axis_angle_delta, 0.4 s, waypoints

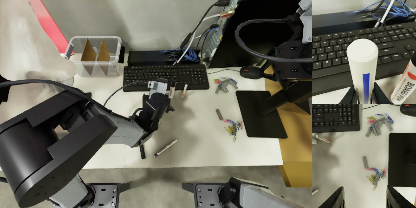R 276 -271 315, 46 1 -89, 2 -100 0, 44. L 376 -13 76, 92 -19 -35, -20 -98 1, 15. Camera 53 5 572, 47 0 -88, 0 -100 0

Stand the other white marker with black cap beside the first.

right position: 0.0 0.0 0.0; rotation: 0.22 0.98 0.01 0.1; gripper: 4.4
left position: 0.2 -0.1 0.0; rotation: -0.21 -0.95 -0.23 1.1; gripper: 0.9
